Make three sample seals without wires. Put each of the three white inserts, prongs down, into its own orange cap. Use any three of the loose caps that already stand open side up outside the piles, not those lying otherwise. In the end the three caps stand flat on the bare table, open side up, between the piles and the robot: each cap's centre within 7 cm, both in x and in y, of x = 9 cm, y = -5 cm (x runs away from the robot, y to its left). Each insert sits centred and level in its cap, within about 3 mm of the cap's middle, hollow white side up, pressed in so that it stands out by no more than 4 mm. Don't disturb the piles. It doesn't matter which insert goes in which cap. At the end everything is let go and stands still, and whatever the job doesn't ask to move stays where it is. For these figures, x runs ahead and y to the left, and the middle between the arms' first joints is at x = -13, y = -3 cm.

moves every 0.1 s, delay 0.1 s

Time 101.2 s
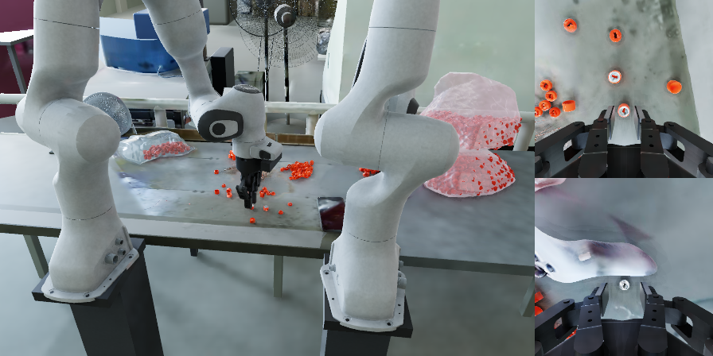C530 R589660515500600500463500407036e566505454 L489662494500600500463500407023e429507468

L499496500500500500478
L499496500500500500493
L499496500
L499496500
L499497499
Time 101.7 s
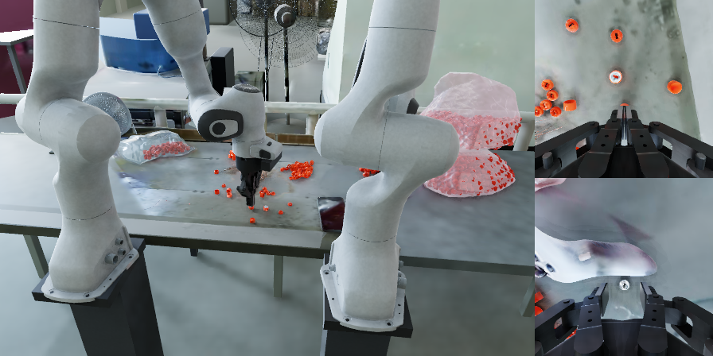C530 R589660515500600500463500407036e566505454 L489661494501600500463500407001e428507467

L498498499
L498499499
L498500499
L498500499
L498500499
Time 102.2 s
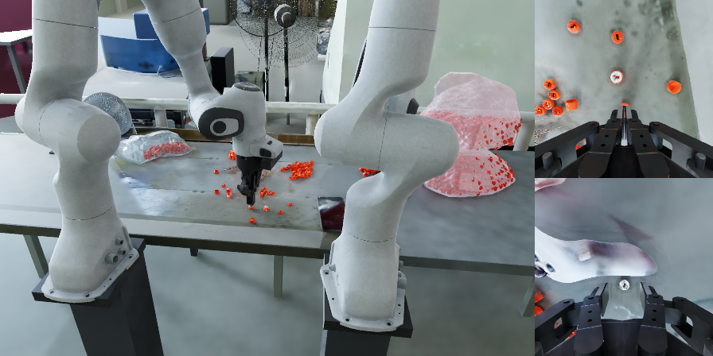C530 R589660515500600500463500407036e566505454 L489661494500600500463500407001e428507467

L498500499
L498501499
L499502500
L500503500
L500504501
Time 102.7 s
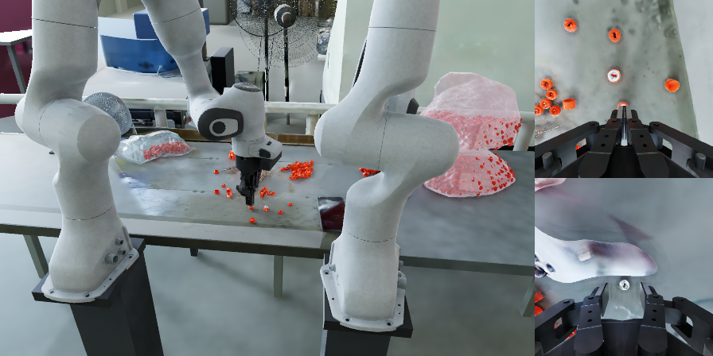C530 R589660515500600500463500407036e566505454 L488661494500600500463500407001e428507467

L501505501
L501506501
L501507502
L502507502
L502507502
L502507502
L503507501
L503507501
L503507501
L503506500
L503506499
L503505499
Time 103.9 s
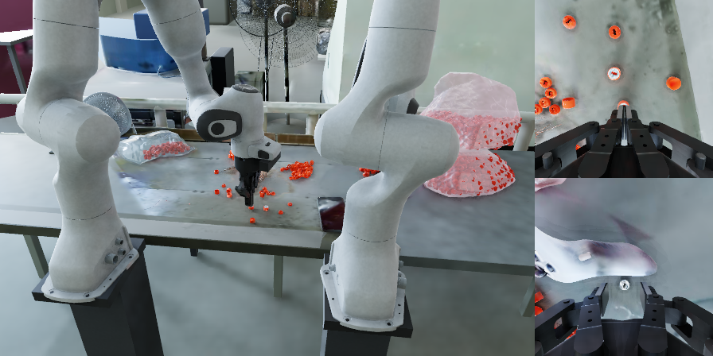C530 R589660515501600500463500407036e566505454 L488662494500600500462500408001e428507467

L503503500
L503503500
L502503500
L502500500
L502497500
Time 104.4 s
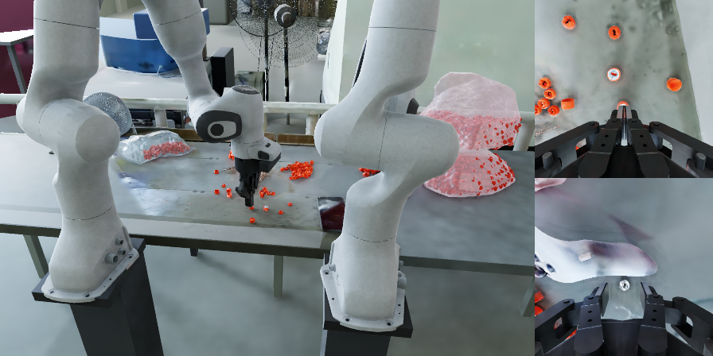C530 R589660515501600500463500407036e566505454 L488662494501600500462501407001e429507467

L502490500
L502484500
L502480500
L500477501
L488478510
L477479519
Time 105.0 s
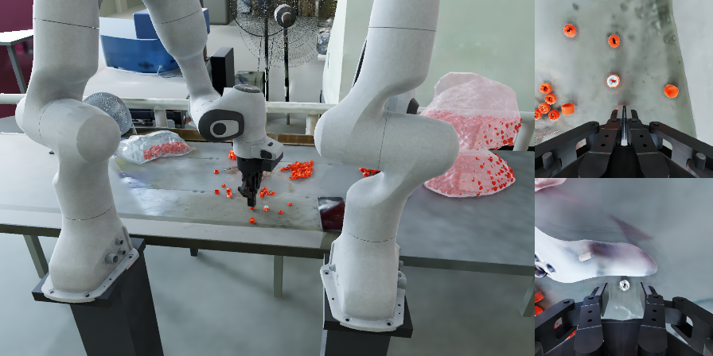C530 R589660515501600500463500407036e566505454 L490661493501600499464500407001e428507467

L455481534501501501535
L437483544501501501535
L425486549501501502534
L421488550501501501522
L438490536501501500509
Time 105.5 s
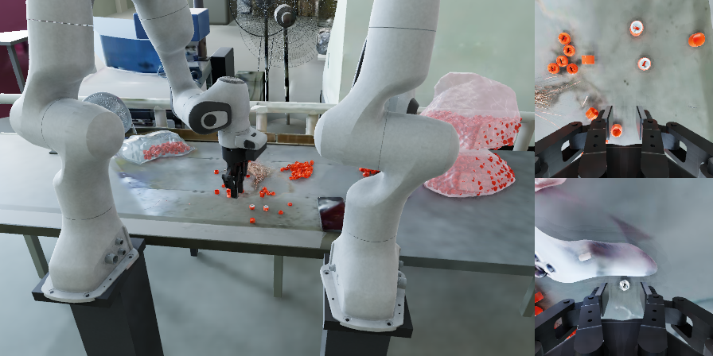C530 R589660515501600500463500407036e566505454 L475660507500600499463499407031e422506469

L457492522
L477494507
L489494499
L494494497
L495494497
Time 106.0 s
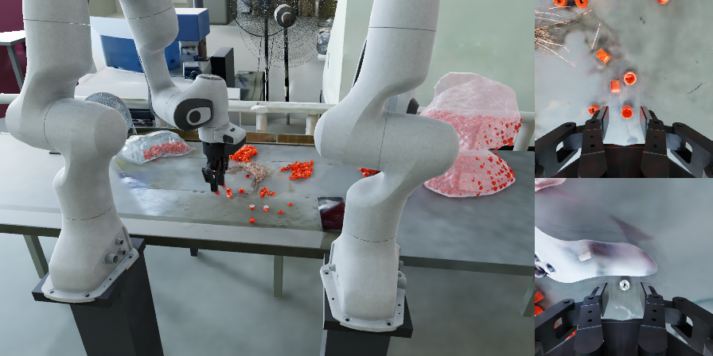C530 R589660515501600500463500407036e566505454 L463661515500600499464499407036e418505471

L495493498
L495493498
L495493498
L495493498
L495493498
L496493499
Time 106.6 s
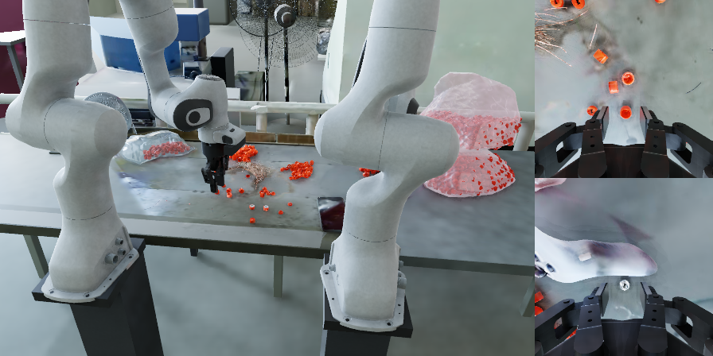C530 R589660515501600500463500407036e566505454 L463661515500600499463499407036e418505471

L496493500
L497493500
L498495500
L499498499
hold
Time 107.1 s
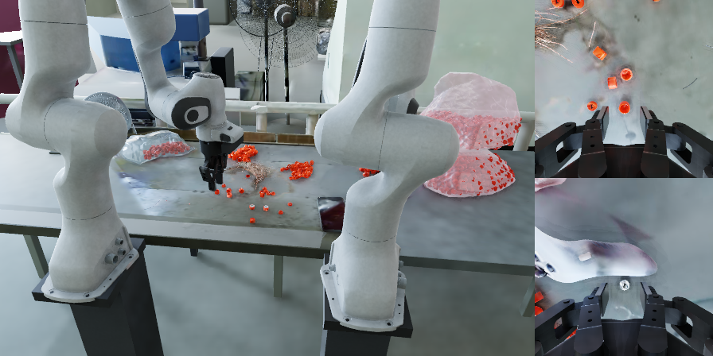C530 R589660515501600500463500407036e566505454 L461659515501600501462501407036e417504469

hold
L501502500
L501502500
L501502500
L501502500
L502502500
L502502500
L502501501
L502501501
L501501502
L501501502
L501501502
L501501502
L501501502
L501502501
L501502501
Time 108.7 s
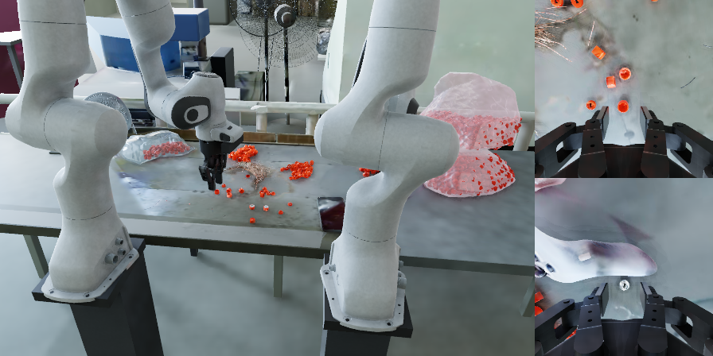C530 R589660515501600500463500407036e566505454 L461659514500600500463500407036e417504468

L501502500
L501502500
hold
hold
hold
hold
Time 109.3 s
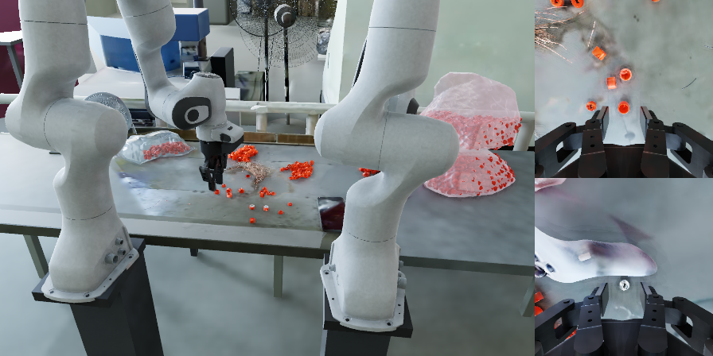C530 R589660515501600500463500407036e566505454 L462659514500600500463500407036e417504469

R500501500 L500501500
R500503500 L500502500
R500505500 L500505500
R500507501 L500507500
R500508501 L501509501
R500509501 L501510502
R500509501 L501510503
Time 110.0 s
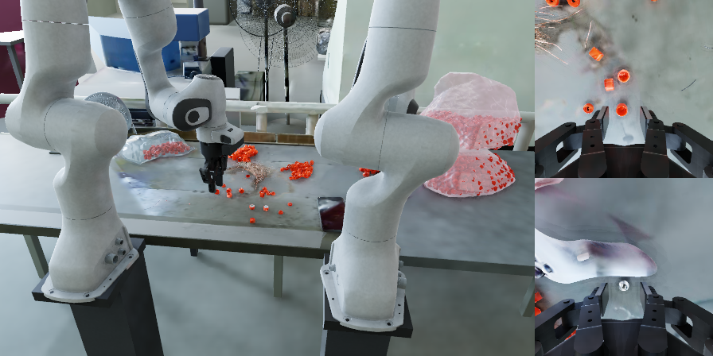C530 R589661515501600501463501407036e566505455 L462661514500600499463499407036e417505470

R500509501 L501509502
R500507502 L501507502
R501506502 L502504501
R501504503 L502502501
R501503503 L502501501
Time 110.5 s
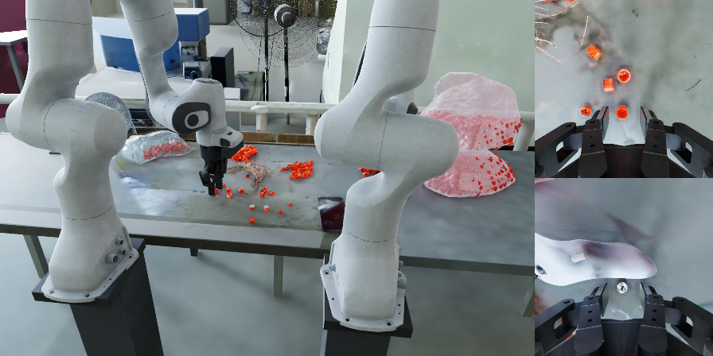C530 R589662515501600500463501407036e567506456 L461664514500600498462498407036e418506473

R501503503 L502500502
R501503503 L502500502
R501503503
R501502503
R501502503
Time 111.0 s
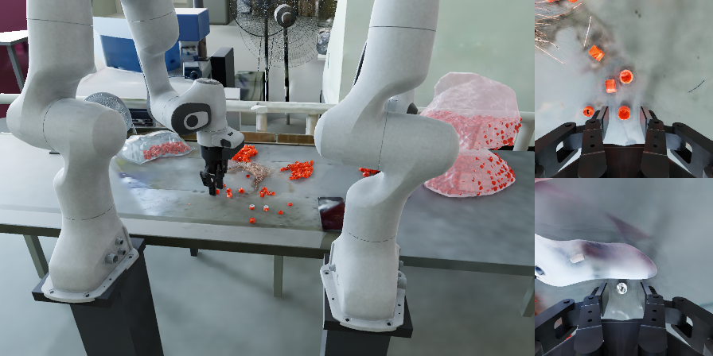C530 R589663515501600500463500407036e567507457 L462664515500600500462500407036e419507473

R501501503
hold
hold
hold
hold
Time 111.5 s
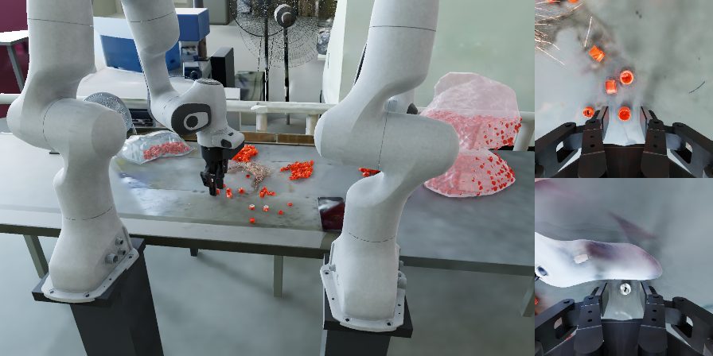C530 R589663515501600500463501407036e567507458 L462664515500600500463500407036e419507473

hold
R499499499499500500464 L499500500500500500464
R499499499499500500464 L499500500500500500464
R499499499499500500466 L499500500500500500465
R499499499499500500482 L499500500500500500481
R499499499499500500493 L499500499500500500486
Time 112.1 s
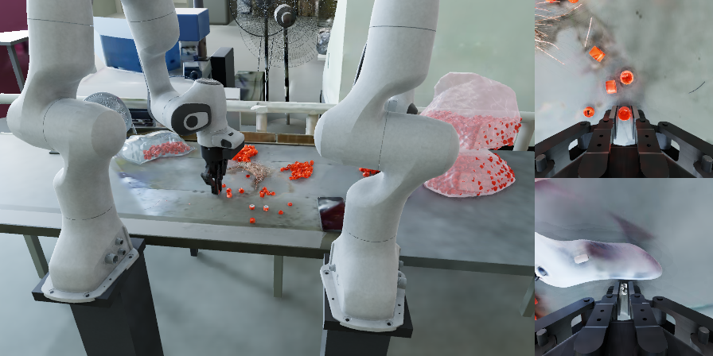C530 R589663515501600500463501407007e567507458 L462664515500600500463500407014e419507473

R499499499499500500493 L499500499500500500486
R499499499499500500493 L499500499500500500486
hold
hold
hold
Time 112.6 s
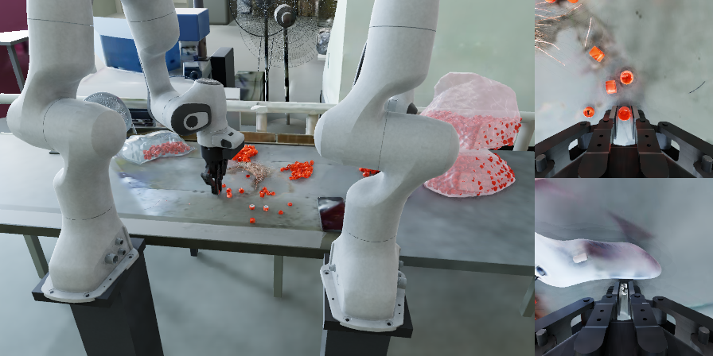C530 R589664515500600500462500407007e567507458 L462664515500600500462500407014e419507473

hold
R502499499
R502499499
R502499499
R502499499
hold
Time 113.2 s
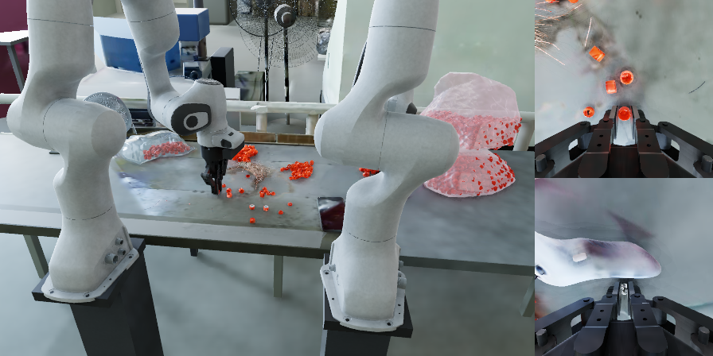C530 R589664515500600499462500407007e567507457 L462664515500600500463500407014e419507473

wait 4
R500496500 L499497500
R500494500 L499494500
R499487500500500501493 L499487500
R498480500 L499480500
R492471497500503507493 L499476499
R486465495500505512493 L499472499
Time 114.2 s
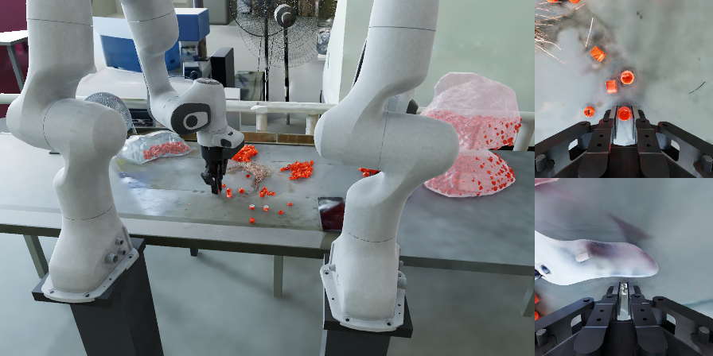C530 R589661515500600498462498408007e566506455 L462663515501600500463500407014e419506473

R475459491500509521493 L508474488
R468455489500511528493 L517478476
R460454487500515535493 L533484456
R456454486500518540493 L546488440
R451458486500521545494 L544493443
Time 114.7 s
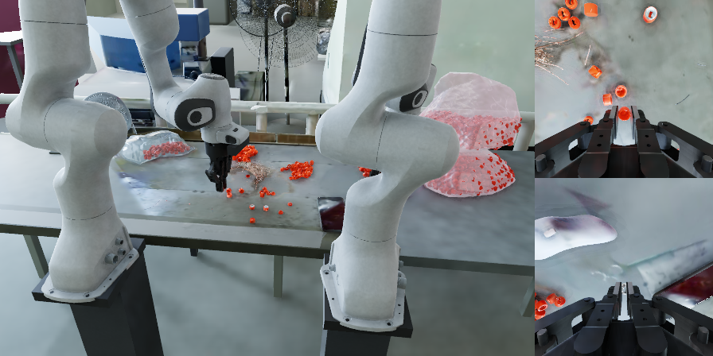C530 R578646510468595496451480415006e563500442 L468659509501600500463500407014e418504468

R448462485499523548494 L536496453
R448469485499524550494 L519500475
R449475485499525550494 L507504491
R451486486499525549494 L500507500
R452497485498525547494 L499510503
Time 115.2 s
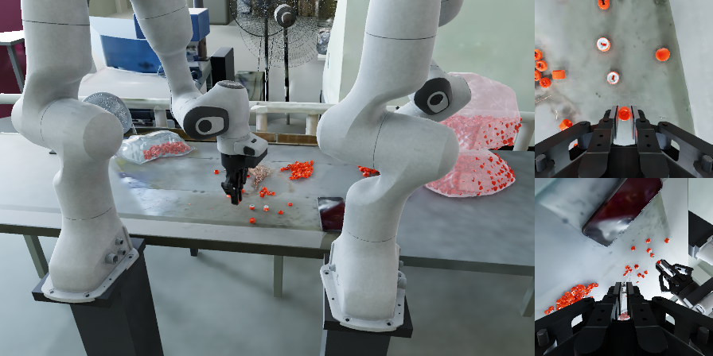C530 R556629503419558509453444432006e565499437 L478660494500600500462500407014e423504464

R457506487498523543494 L501510501
R462510489497522539494 L504509499
R471512494498519532494 L506507499
R478511497499517526494 L507505499
R488510501500513517494 L507503501
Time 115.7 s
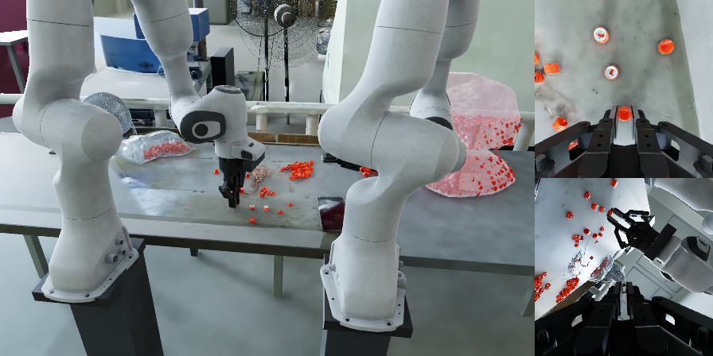C530 R538627496405508529476420445006e577506450 L477663495500600500463500407014e424506467

R494509504501510510494 L507503502
R499507506501507504494 L507502502
R502506508502506501494 L507501502
R503505508502506500494 L508501502
R503505508502506500494 L508500502
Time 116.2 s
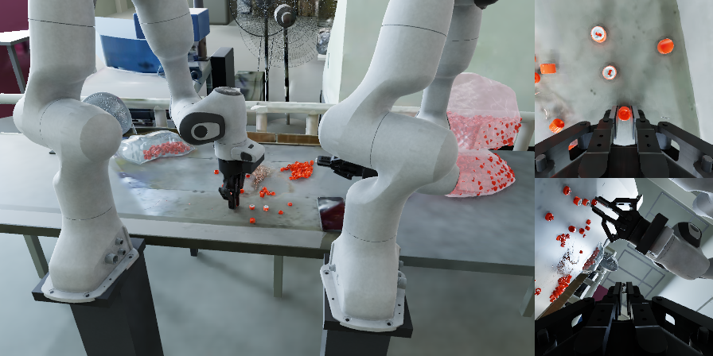C530 R536628495406500533481417448006e582510456 L477664494500600500463500407014e425506467

R503505508502505500494 L508500502
R502505505502504500494 L507500502
R500505503 L506500503
R498505501 L503501502
R498504500
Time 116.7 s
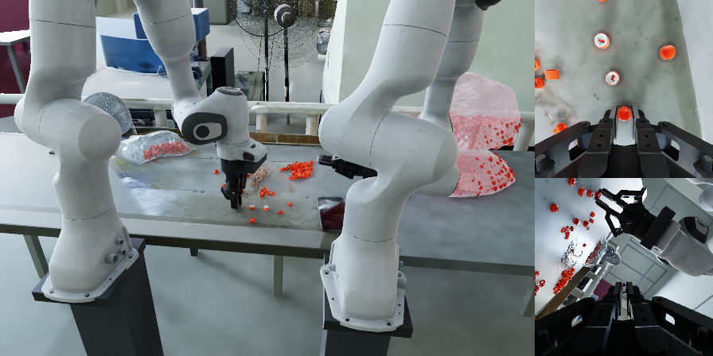C530 R538628497407500537479418447006e583511456 L478663495501600500462501407014e426506467

R498503500
hold
hold
hold
hold
hold
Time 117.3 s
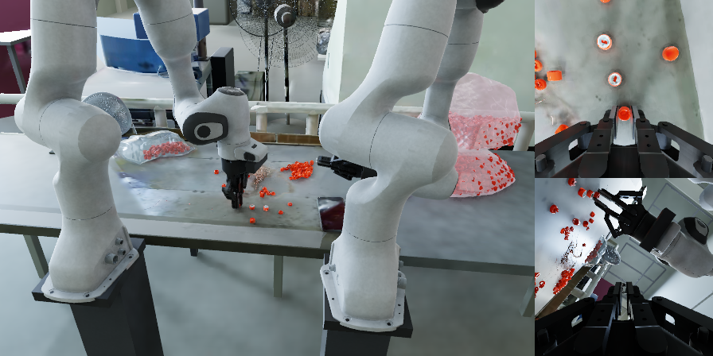C530 R537629497407499537479418447006e584512457 L479664495501600500463501407014e426507468

hold
hold
L499500499499499501522
L499500499499499501522
L499500499500499501522
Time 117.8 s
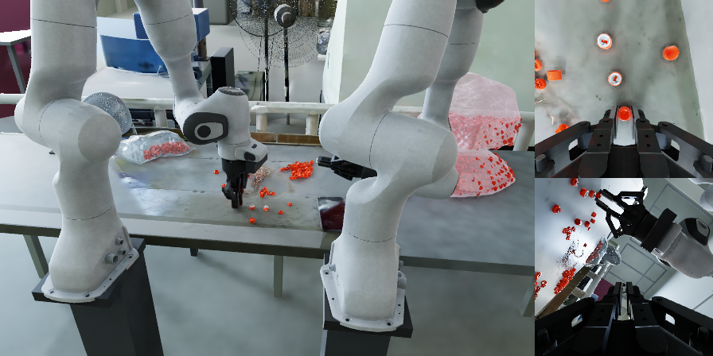C530 R537629497407499537479418447006e584512457 L478664495500600500463500407019e426507468

L501499499500499500513
L502499500
L502499500
L502499500
L502499500
L502499500
L502499500
L502499500
L502499501
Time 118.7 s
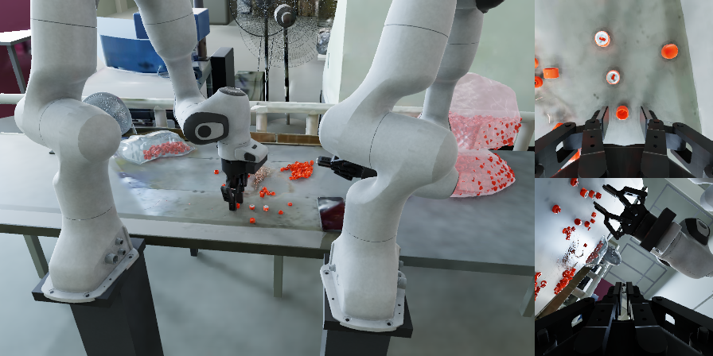C530 R537629497407499537479418447006e584512457 L478664495499600500463499407036e426507468

L501498501
L500496501
L500490500
L499484500
L501474500498500499500
